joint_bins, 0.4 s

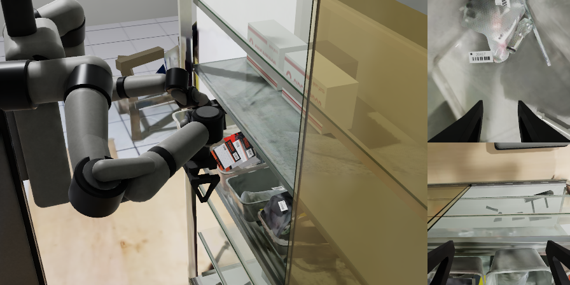R joints -3 74 -6 -141 -25 -50 -92, 306 -194 138, 0 -3 -100, 4 100 -3, 89. L joints -6 27 -26 -120 -15 77 -21, 498 159 50, 52 1 -86, -53 -78 -33, 35. Camera -1 -1148 892, 29 80 -53, 94 -34 0

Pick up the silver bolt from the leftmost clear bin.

128 128 128 128 128 128 128 252 151 94 161 119 137 146 133 105
